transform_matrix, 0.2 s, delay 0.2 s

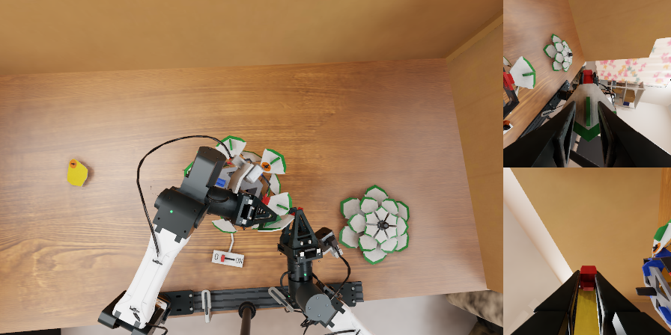R 254 -140 327, 98 2 22, 20 35 -91, 19. L 261 -72 352, -26 -88 -39, -23 -34 91, 30. Camera 271 -28 1115, 12 -2 -99, -4 -100 1
right matrix: 0.094 0.200 0.975 0.254 -0.935 0.354 0.018 -0.140 -0.342 -0.914 0.220 0.327; gripper: 0.019
left matrix: 0.938 -0.225 -0.263 0.261 -0.328 -0.338 -0.882 -0.072 0.110 0.914 -0.391 0.352; gripper: 0.030

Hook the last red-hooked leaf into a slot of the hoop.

right matrix: 0.110 0.194 0.975 0.252 -0.938 0.343 0.038 -0.137 -0.327 -0.919 0.220 0.323; gripper: 0.000
left matrix: 0.943 -0.208 -0.261 0.253 -0.322 -0.360 -0.876 -0.083 0.088 0.910 -0.406 0.346; gripper: 0.029
